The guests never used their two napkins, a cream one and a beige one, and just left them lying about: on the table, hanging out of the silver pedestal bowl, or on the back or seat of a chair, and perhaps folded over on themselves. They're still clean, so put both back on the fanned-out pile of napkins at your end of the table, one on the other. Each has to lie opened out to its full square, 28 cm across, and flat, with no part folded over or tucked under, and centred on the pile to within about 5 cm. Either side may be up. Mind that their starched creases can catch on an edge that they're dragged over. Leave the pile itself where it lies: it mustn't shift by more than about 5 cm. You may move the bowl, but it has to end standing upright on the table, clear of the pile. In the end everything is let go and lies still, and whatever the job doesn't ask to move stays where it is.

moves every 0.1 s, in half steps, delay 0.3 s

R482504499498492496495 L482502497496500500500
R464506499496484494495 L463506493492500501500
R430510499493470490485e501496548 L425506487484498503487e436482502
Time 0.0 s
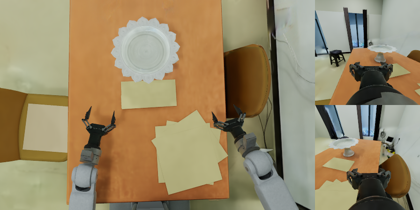C585 R581786274475559577595501531102e637731135 L449785274516527595599500483102e427778113

R406516499491458487488e497500570 L400512481478496504487e418474504
R396518499489452483480 L378508480476494508481
R390516504489452483486 L378514478474496506488
R386518506489452485479 L374512481476496506483
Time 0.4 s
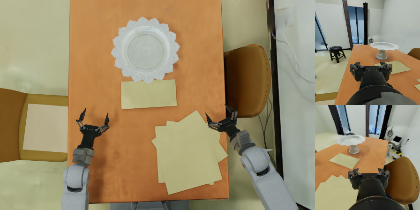C585 R570788273466564569589497546091e637731142 L439787272516536592599499483095e419775113

R390520506491450485485e478468622 L370520477474496506488
R398530507491450481480 L372530473470496506482e344358511
R396538509489452481487 L374536471468496508487e375360517
R395548513489452483484 L380550468470496508481
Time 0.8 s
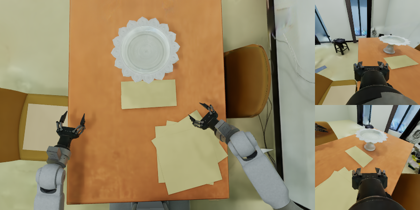C585 R547793272453574548566493575068e632733162 L415790268513552584599498486075e397763115

R399554517489452483489e417480628 L385562464472494506487
R405560517489456483485e402474623 L399580457472494504481e455422519
R411562520491456481490 L409586456472496506487e460426527
R427556517491462485488 L425582459474496506485
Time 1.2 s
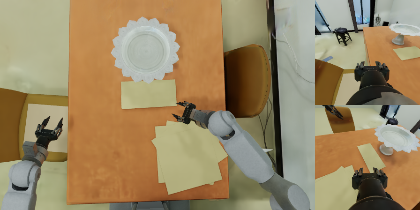C585 R526802273450583523533493594047e620731186 L391798262509569572599499488053e373739118

R439546516493470488493 L437570464480496503491
R463532515495482490494 L458546477488498501492e480456527
R474520508498488494500 L471532486492498501495e480450527
R490508507500494496500 L481516491494500502500
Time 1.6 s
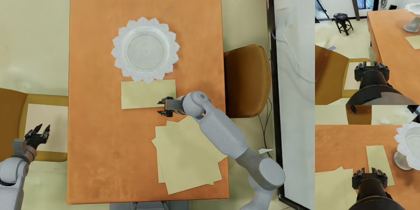C585 R508813275455589503502498600032e600727207 L375813254505581558600500491034e367727122

R500504502 L492508495
hold
hold
hold
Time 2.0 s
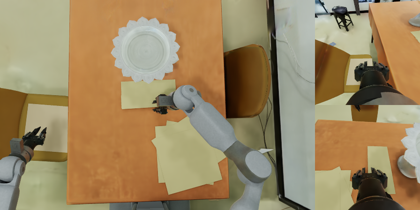C585 R503817276459591498494500600028e591727212 L371819251505584554600500491028e364720126

hold
R496504502
R492508503
R492510501
R492512501
R492514501498502502500
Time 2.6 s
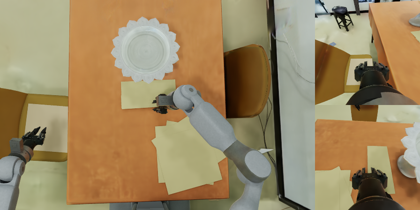C585 R503817277459591498494500600028e590727212 L370819251505584554600500491028e364720126

R490512501
R490510501
R488508501
R488508501
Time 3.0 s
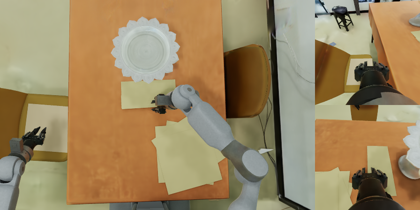C585 R502819277459591497495501600028e588728213 L370819251505584554600500491028e364720126

R490510501
R490512503
R492512501
R494510500
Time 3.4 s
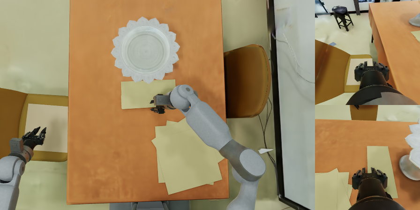C585 R501821277459591497495501600028e587729213 L370819251505584554600500491028e364720126

R496510500
R498512500
R498512500
R498512500e496496504
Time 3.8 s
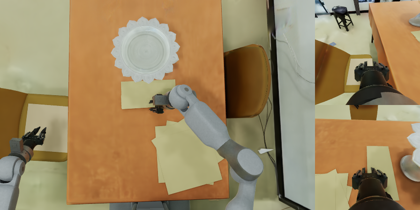C585 R499823277458591497495501600028e585730213 L370819251505584554600500491028e364720126

R498512500e496494504
R500500500
hold
hold
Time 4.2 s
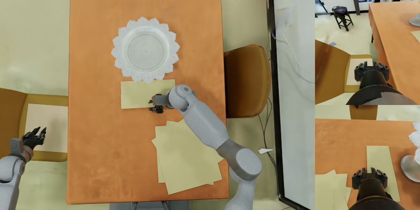C585 R499824277458591497495501600027e585730214 L370819251505584554600500491028e364720126

hold
hold
R500500498500500500493
R500498498502498500493
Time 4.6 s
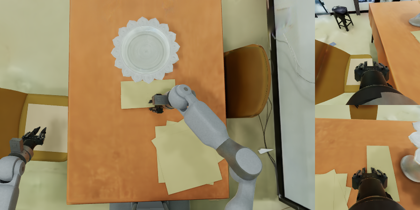C585 R499824278458591497495501600027e584729214 L370819251505584554600500491028e364720126

R500498498502498500474
R502498500500500500478
R500498502500500500488
R500498502500500500492
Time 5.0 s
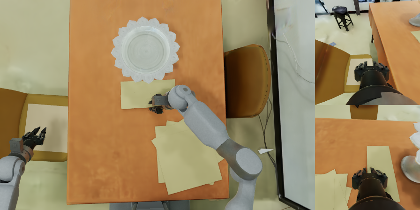C585 R499824277458591497495500600017e585729214 L370819251505584554600500491028e364720126

R500498502500500500492
R500498500500500500492
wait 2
R498486500
R496472500
R492458503
R492452501
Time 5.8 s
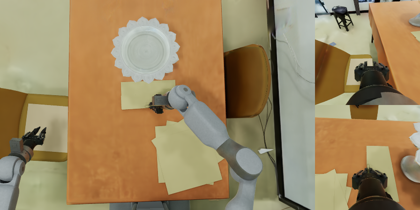C585 R499824277459591497495500600008e585729214 L370819251505584554600500491028e364720126

R494460500
R496472500
R498486500
R498494500
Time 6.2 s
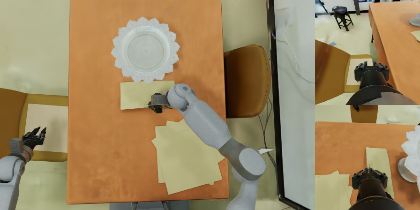C585 R498816277459591498495500600008e586726215 L370819251505584554600500491028e364720126

hold
hold
hold
R511494483500498502492 L502522498
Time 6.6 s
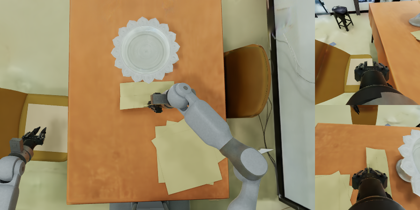C585 R498813277459591498494500600008e587724215 L370819251505584554600500491028e364720126

R522490466500496500492 L502544498
R542484439500490500492 L505586492496498498500e506526526
R550478416500486500492 L505612492494498496500e514546531
R563478403500484500492 L501628486494498498500
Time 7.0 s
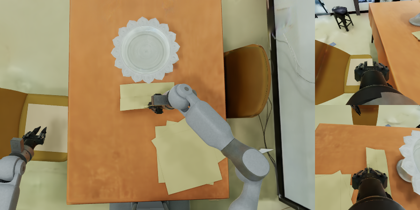C585 R499813275458591497494500600008e590724214 L370821251505584554600500491028e364722127

R563478397500482500492 L501630488494498498500
R563486395500486500492 L507630487494498496500
R563494395502490500492 L507628487496498496500
R565502393502492500492 L513630481494498498500
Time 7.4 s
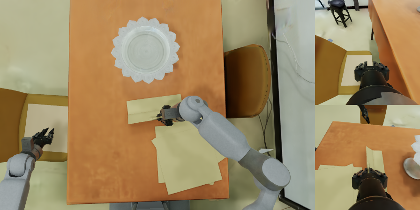C585 R510808259459591493485501599008e606721206 L372844250506586551600498491028e368733132

R565506391500494500492 L515630479494498500500
R563506393498494500492 L515612483496498498500
R563506393498492500492 L513596479
R563510395500492500492 L503564486496498500500
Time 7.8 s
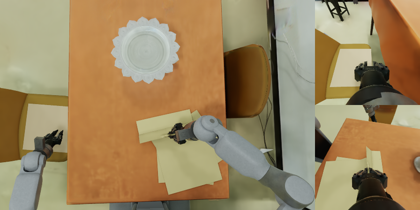C585 R524807239459591492479500598008e622717192 L376870247508587549600496491028e378749138

R565516395500494500492 L503544488
R563526395500498500492 L498518500
R561532398500504500492 L500508498
R559536396
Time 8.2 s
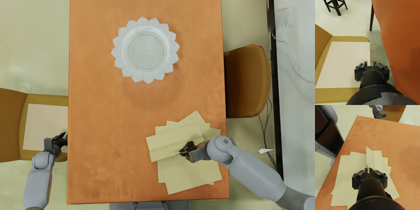C585 R537809218460591489474500597008e634713174 L379887244508588546600495492028e386757143

R559540400498504502492
R550536414
R543532427496504498492
R527520452
